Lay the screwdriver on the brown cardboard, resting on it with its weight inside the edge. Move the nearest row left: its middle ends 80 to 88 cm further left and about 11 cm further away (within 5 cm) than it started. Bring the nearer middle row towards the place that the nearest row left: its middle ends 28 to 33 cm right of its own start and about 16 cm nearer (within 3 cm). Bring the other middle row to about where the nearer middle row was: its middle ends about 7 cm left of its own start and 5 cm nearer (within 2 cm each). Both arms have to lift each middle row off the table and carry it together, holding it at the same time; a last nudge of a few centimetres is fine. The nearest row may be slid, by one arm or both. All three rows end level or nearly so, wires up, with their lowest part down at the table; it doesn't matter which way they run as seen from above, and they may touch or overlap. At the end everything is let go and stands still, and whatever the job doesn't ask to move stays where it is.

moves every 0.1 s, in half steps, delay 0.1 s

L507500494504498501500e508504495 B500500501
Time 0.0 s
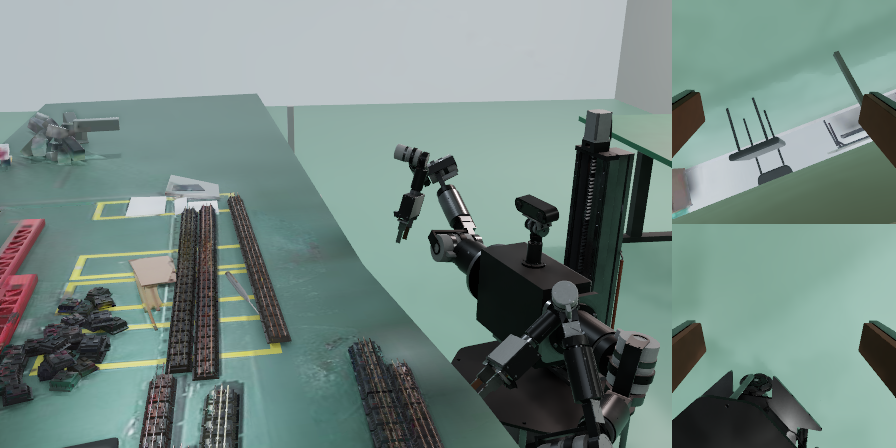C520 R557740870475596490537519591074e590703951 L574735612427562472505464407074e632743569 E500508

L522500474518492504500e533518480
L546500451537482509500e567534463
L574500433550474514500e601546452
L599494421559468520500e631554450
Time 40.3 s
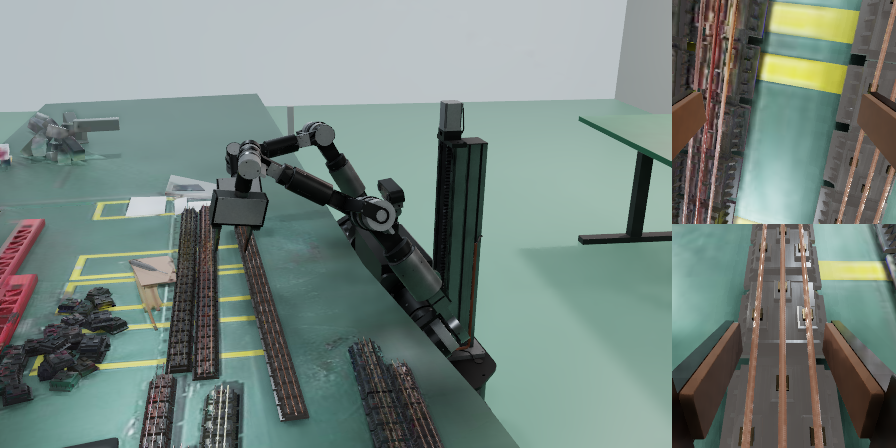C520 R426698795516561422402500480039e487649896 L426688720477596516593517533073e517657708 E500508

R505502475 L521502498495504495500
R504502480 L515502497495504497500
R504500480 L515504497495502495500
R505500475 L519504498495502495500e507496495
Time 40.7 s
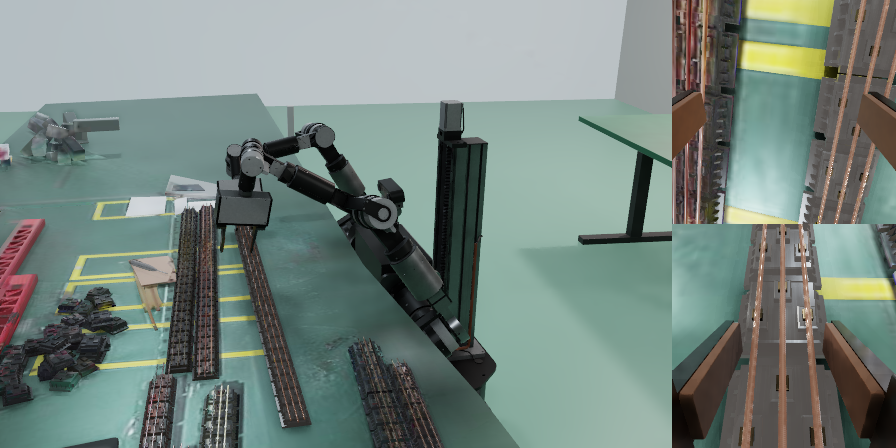C520 R427699790516561422402500480039e487650893 L430689720481597512594515529073e518656709 E500508

R506500473 L521504498495504495500e511494496
R505500475 L522502501497504493500
R506500473 L521504498495504495500
R504502480 L515502499
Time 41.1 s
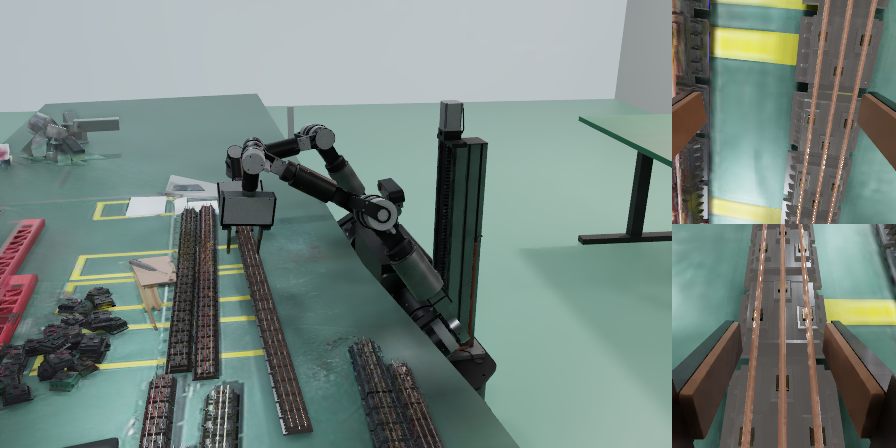C520 R428698784516561422402500480039e487651889 L434690719486599509596511526073e519656709 E500508

R504502480 L515502499497502495500
R505500475 L519504498495504493500
R506500473 L519504498495504495500
R506500473 L521504498495504495500
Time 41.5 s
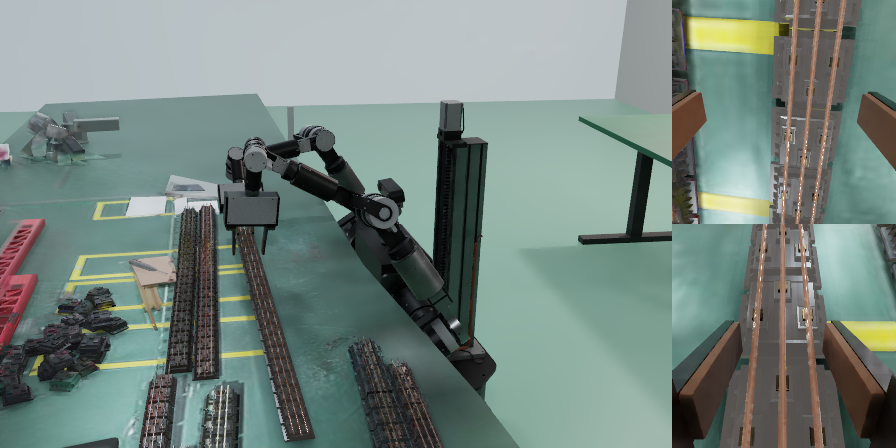C520 R429698779516561422402500480039e486651886 L438690719490599506597508524073e520655710 E500508

R505500475 L523504499495504495500
R504500482 L517502497
R504502480 L504506499498502498489
R505502475 L500512500500500500489
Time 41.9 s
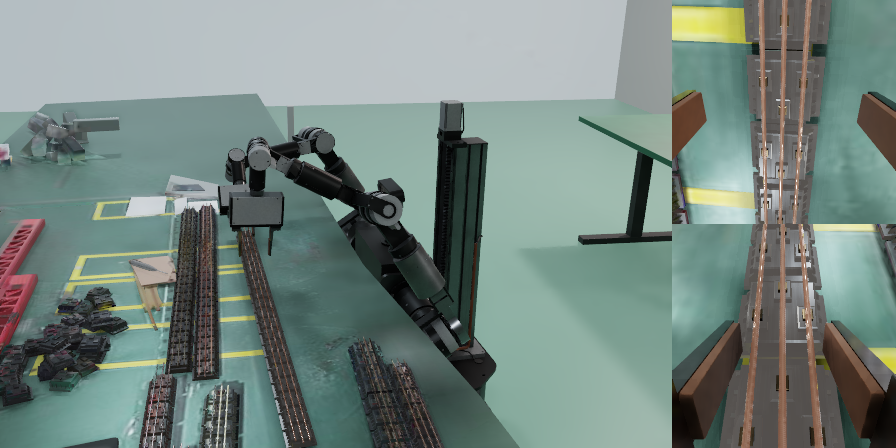C520 R430698774516561422402500480039e486652882 L442691718493600504598506521070e522654712 E500508

R508500473 L500516500
R506500473 L502514500
R506500473 L502512502e506496493
R504500480e492502500 L502510502e502496490
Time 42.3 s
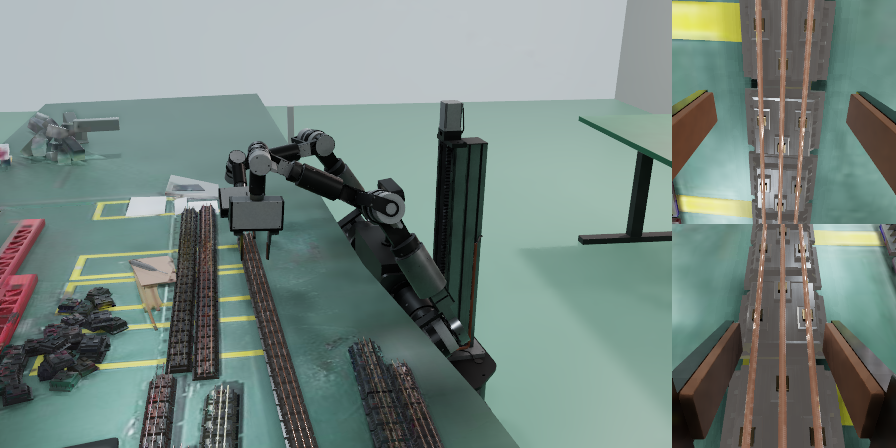C520 R431698768516561422402500480039e486654879 L442694718493600504597506522063e524654713 E500508

R504502480e491502502 L500510500
R505500477 L500512500
R506500473 L500514500
R506500473 L500516500
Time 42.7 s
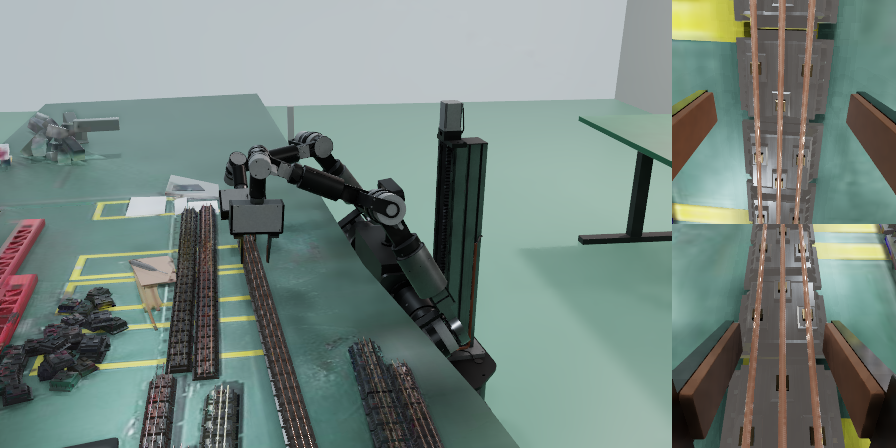C520 R432698763516561422402500480039e485655877 L442697718493600504597506522063e526653712 E500508

R506502473 L502514500
R504502480 L502510500
R504500482e491502502 L500514502
R504500480e489504502 L500518502
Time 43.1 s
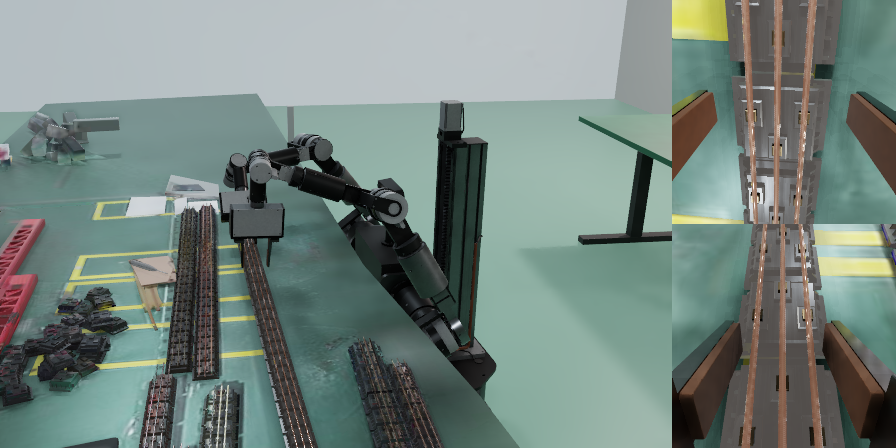C520 R433699758516561422402500480039e484656873 L442699718493600504597506522063e527652713 E500508

R504500489 L502512500e502496490
L500504500500500500460e499498487
L500500500500500498460
L500500500500500500460
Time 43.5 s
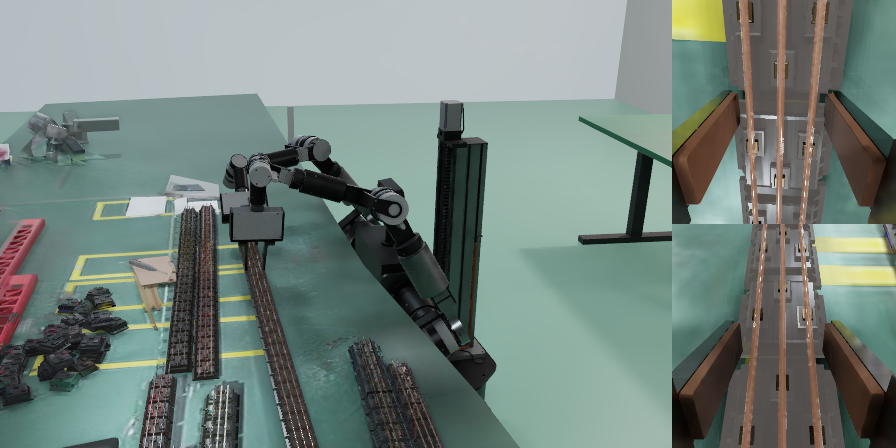C520 R434699756516561422402500479039e483657873 L442701718493600504597506521040e528652712 E500508

L500500502500500500461
L502500502500500500461
R498500500498502500521
R500500500498502500521
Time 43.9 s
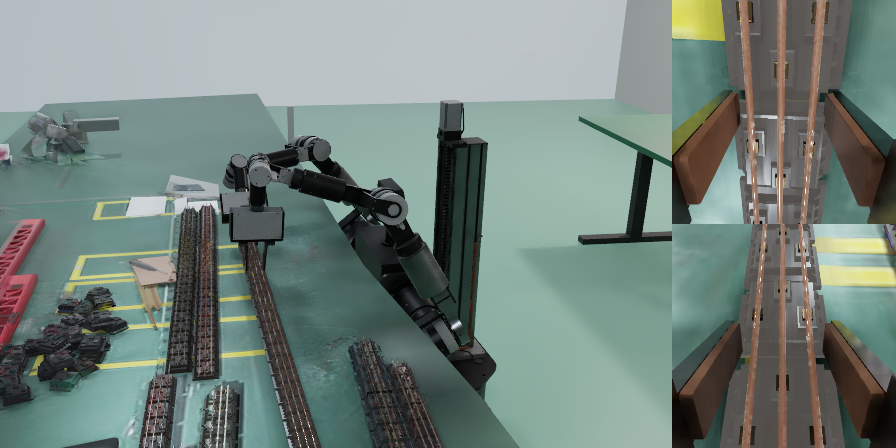C520 R434699756516560422402500480041e483657873 L442701718493600504597506521040e528652712 E500508

R500500500500500500516
hold
hold
hold
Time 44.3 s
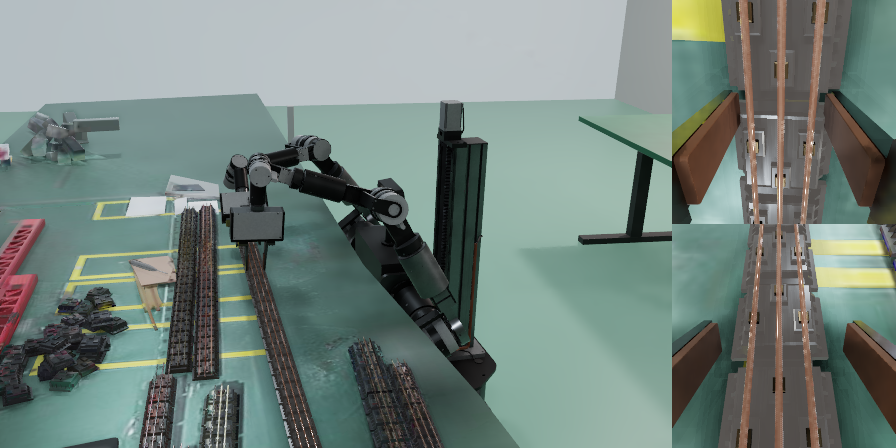C520 R434698756516560422402500480059e483657874 L442701718493600504597506521040e528652712 E500508

R500492500
R500484500
R500484500
R500492500
R500492500
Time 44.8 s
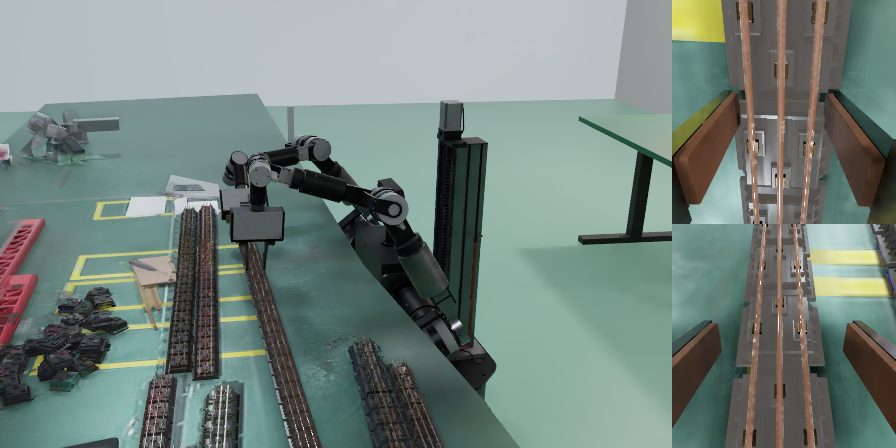C520 R434695756516560422402500480059e483657874 L442701718493600504598506521040e528652712 E500508

R500488500e488502510
R500490500e487502512
R500488500 Le497498487
R500490500 Le497498485
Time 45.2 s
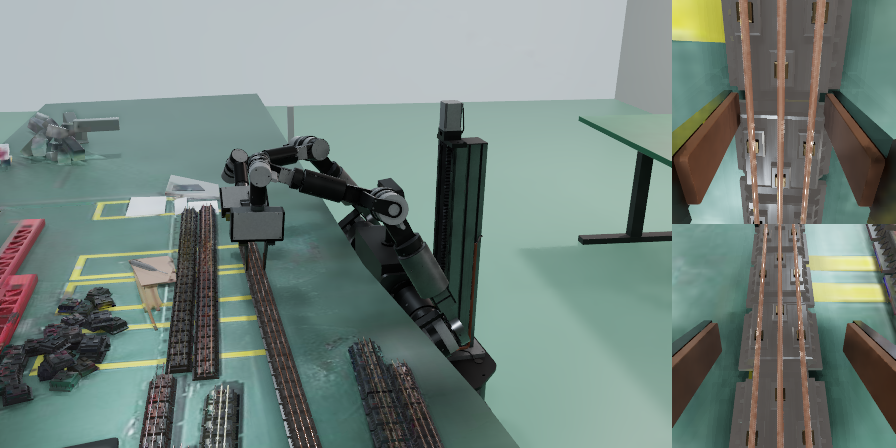C520 R434693756516560422402500480059e481657875 L442701718493600504597506521040e528652711 E500508

R500492500
R500494500
R500494500
R500494500
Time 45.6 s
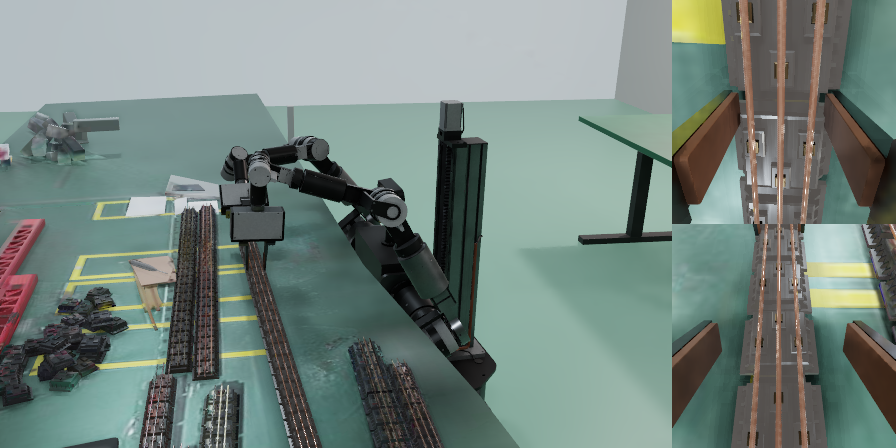C520 R434691756516560422402500480059e481657875 L442701718493600504598506521040e528651710 E500508

R500496500
R500496500e488502508
R500496500e488502510
R500494500
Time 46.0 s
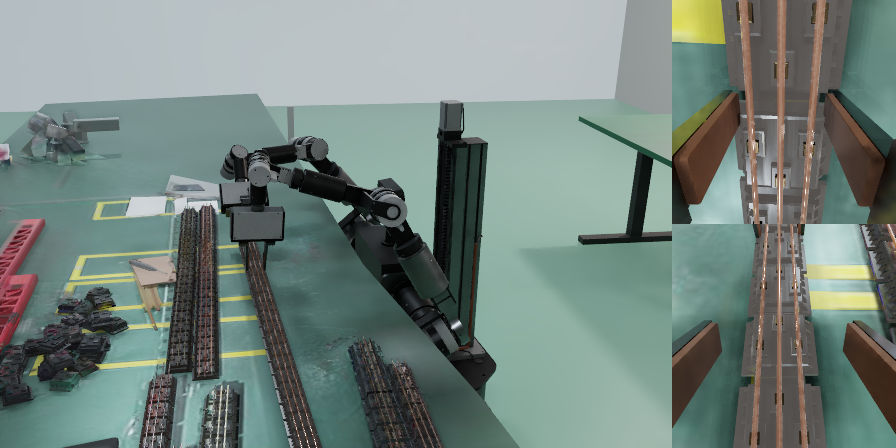C520 R434690756516560422402500480059e480657875 L442701718493600504598506521040e528651710 E500508

R500496500
R500496500
R500496500 Le496500489
R500496500 Le497500487
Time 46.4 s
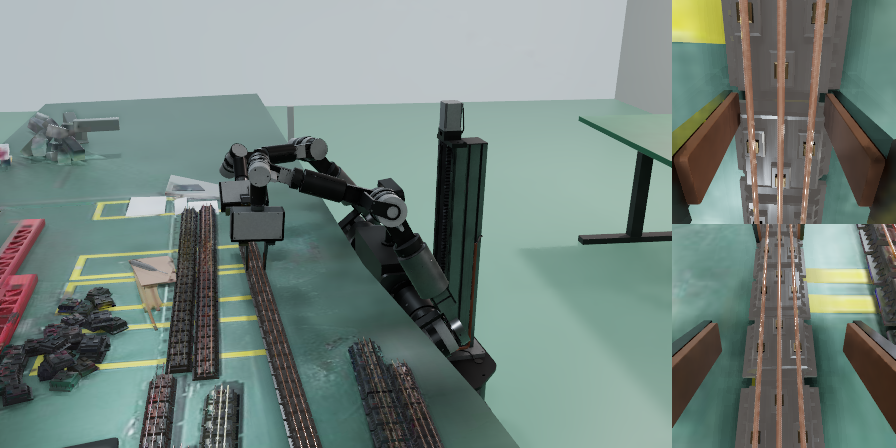C520 R434689756516560422402500480059e480657876 L442701718493600504597506521040e528651710 E500508

R500496500
R500496500
R500496500
Re490502508
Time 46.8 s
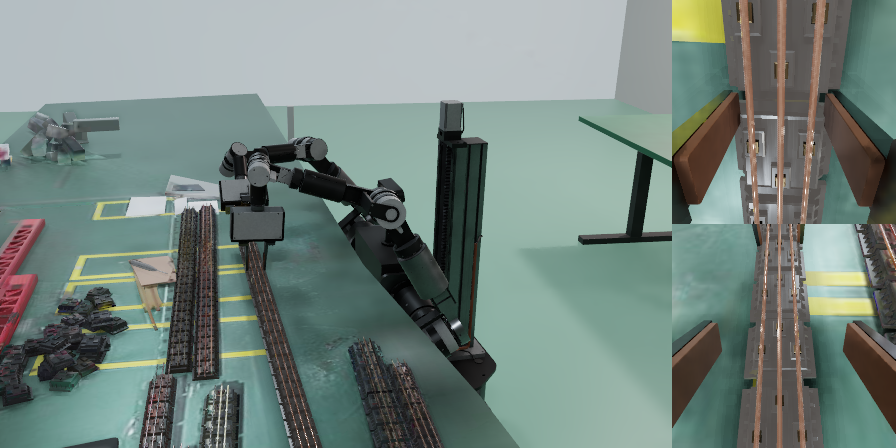C520 R434688756516560422402500480059e480657875 L442701718493600504598506521040e528651708 E500508

Re490502508
hold
hold
hold
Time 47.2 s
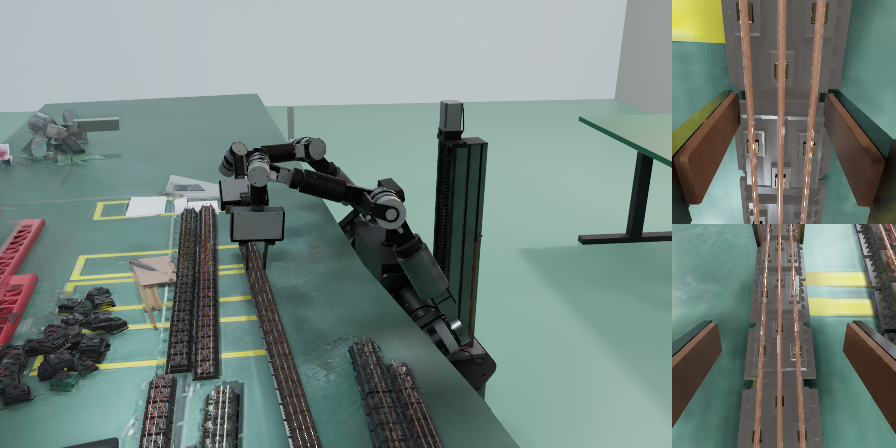C520 R434688756516560422402500480059e479657876 L442701718493600504598506521040e528651708 E500508

L502500488
L505500477
L505500475
L505500475
L506500473
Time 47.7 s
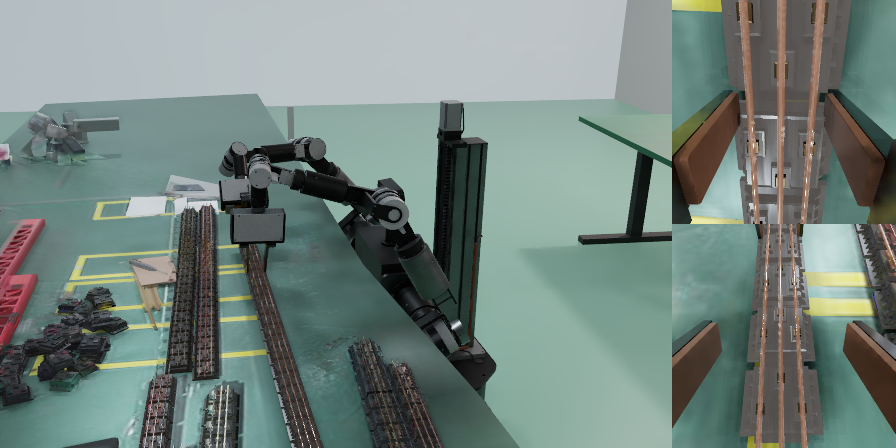C520 R434688756516560422402500480059e479657876 L443701714493600504597506521040e529650706 E500508

L506500471
L506500473
L506500473
L506500473
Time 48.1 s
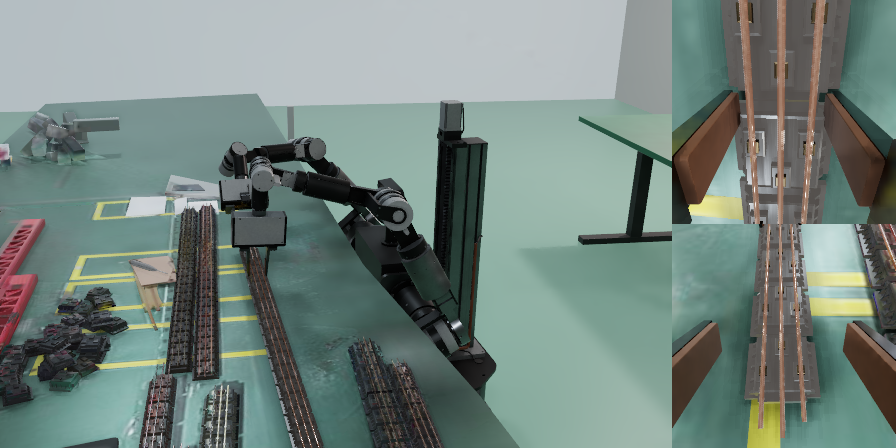C520 R434688756516560422402500480059e479657876 L444701708493600504597506521040e531649703 E500508

L506500473
L504500482
L504500480
L505500475
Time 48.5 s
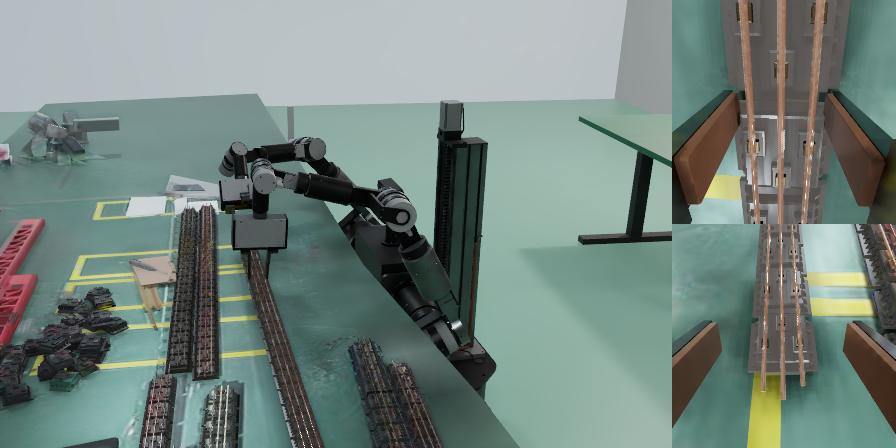C520 R434688756516560422402500480059e479657876 L445701703493600504597506522040e532649701 E500508

L506500473
L506500473
L506500473
L506500473
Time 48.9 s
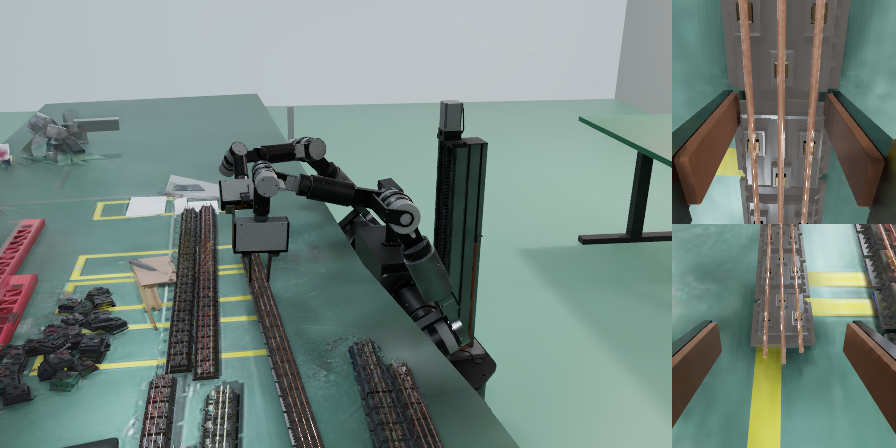C520 R434688756516560422402500480059e479657876 L447701697493600504597506522039e533648698 E500508

L506500473
L504500482
L504500482
L505500475
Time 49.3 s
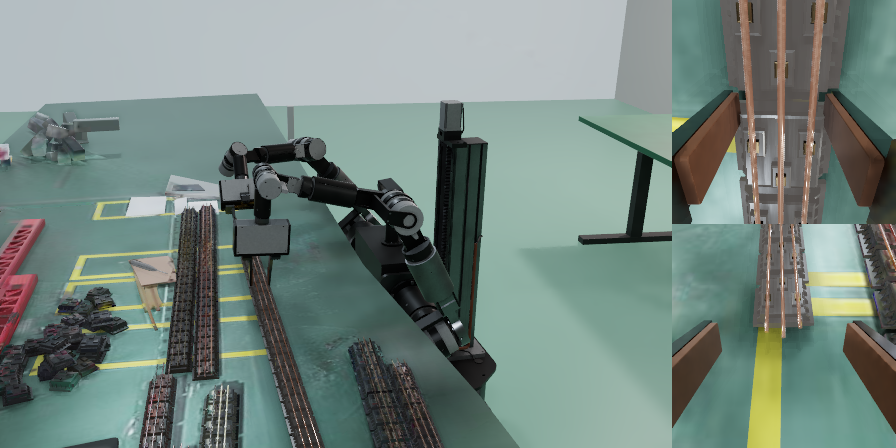C520 R434688756516560422402500480059e479657876 L448701692493600504597506522039e534648695 E500508

L506500471
L506500473
L506500473
L506500473
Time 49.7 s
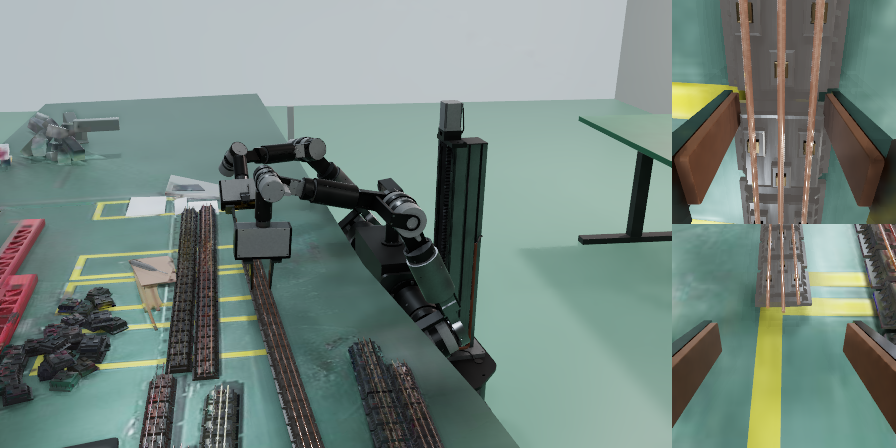C520 R434688756516560422402500480059e479657876 L449701687493600504597506522039e535648692 E500508

L506500473
L504500482
L504500480
L505500475
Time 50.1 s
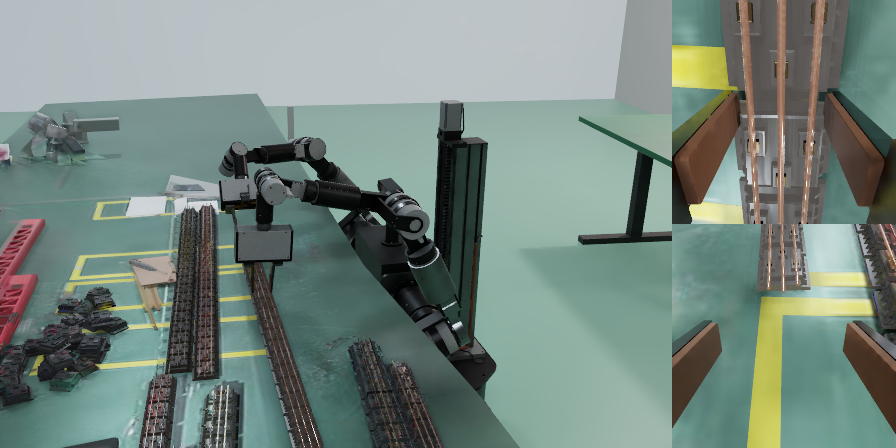C520 R434688756516560422402500480059e479657876 L450701682493600504597506522039e536648689 E500508

L506500473
L506500473
L505500475
L505500475
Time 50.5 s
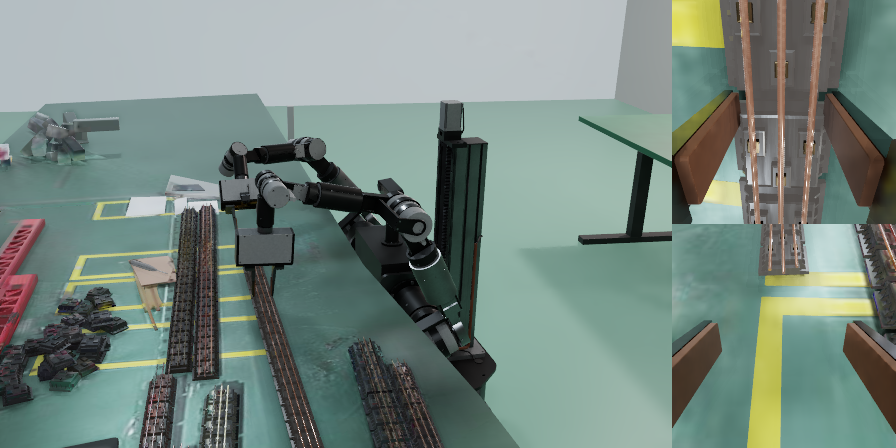C520 R434688756516560422402500480059e479657876 L451701676493600504597506522039e537648686 E500508

L506500473
L504500480
L504500480
L505500475
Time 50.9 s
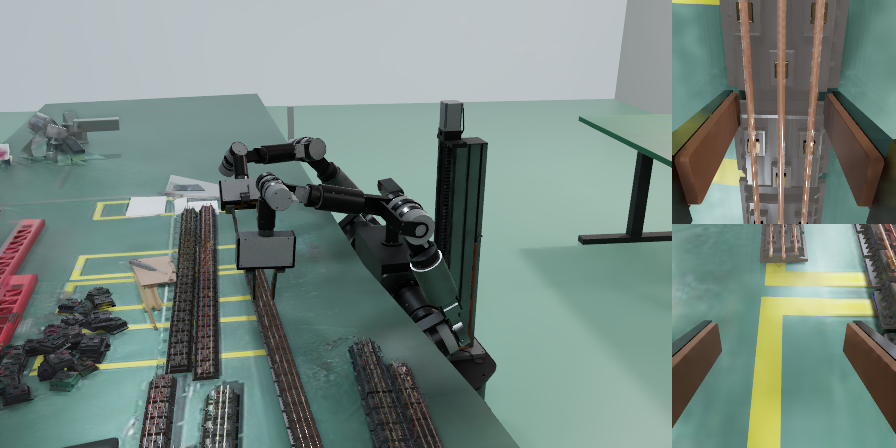C520 R434688756516560422402500480059e479657876 L452701671493600504597506522039e537648684 E500508

L505500475
L505500475
L506502473
L506502473
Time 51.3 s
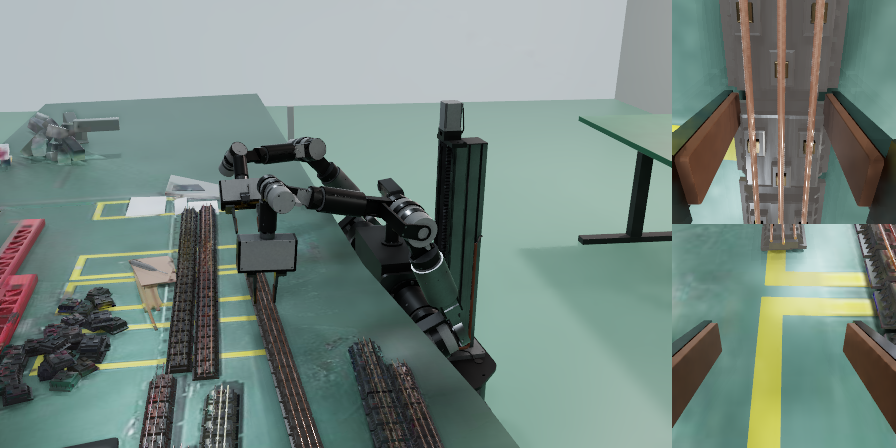C520 R434688756516560422402500480059e479657876 L453701665493600504597506522039e538648681 E500508

L506500473
L504500480
L504500480
L505500477
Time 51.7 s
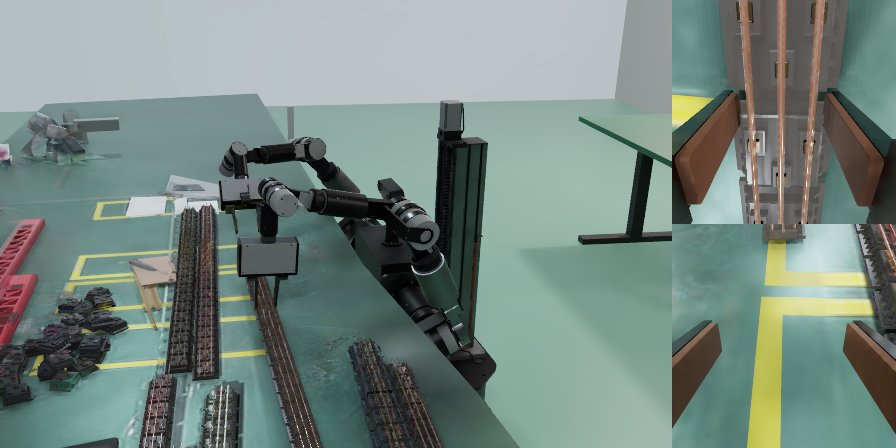C520 R434688756516560422402500480059e479657876 L454701660493600504597506522039e538648678 E500508

L506500473
L506500473
L506502473
L506502473
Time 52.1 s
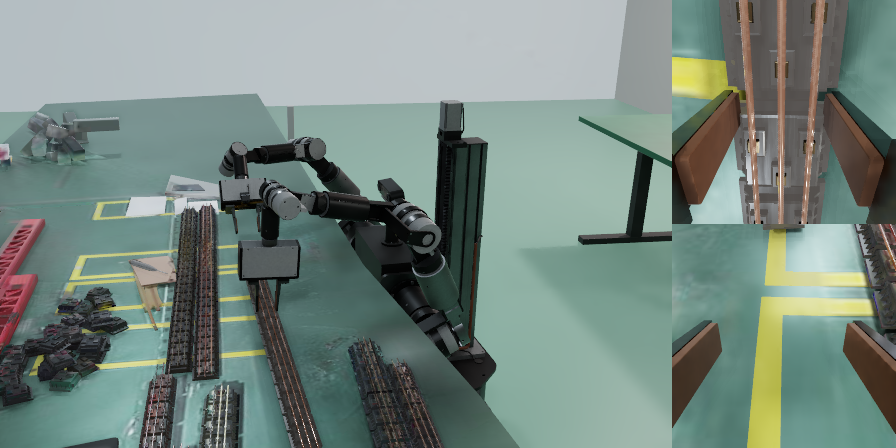C520 R434688756516560422402500480059e479657876 L455701655493600504597506522039e538649675 E500508

L506500473e495504495
L504500482e496502499
L504500482
L505500475
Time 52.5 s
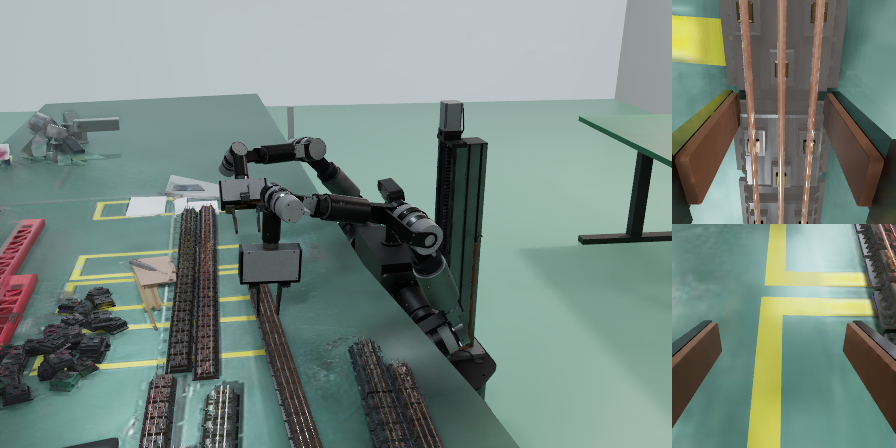C520 R434688756516560422402500480059e479657876 L456701650493600504597506522039e538649673 E500508

L506500473
L506500473
L506502473
L506502473
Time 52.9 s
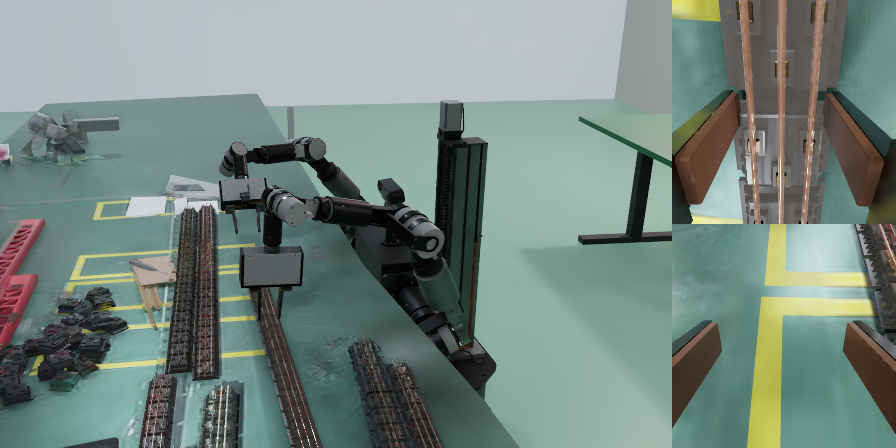C520 R434688756516560422402500480059e479657876 L457701644493600504597506522039e538650670 E500508

L506500473
L504500482
L504500482
L505500475
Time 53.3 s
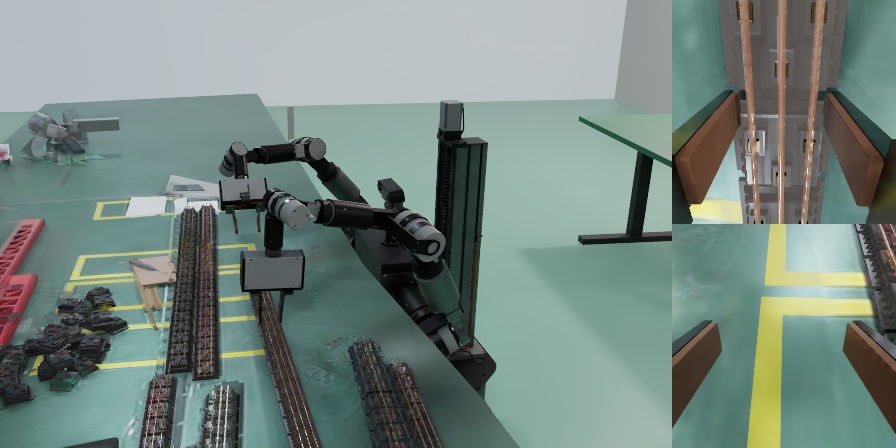C520 R434688756516560422402500480059e479657876 L458701639493600504597506522039e538651667 E500508

L506502473
L506502473
L506500473
L506500473
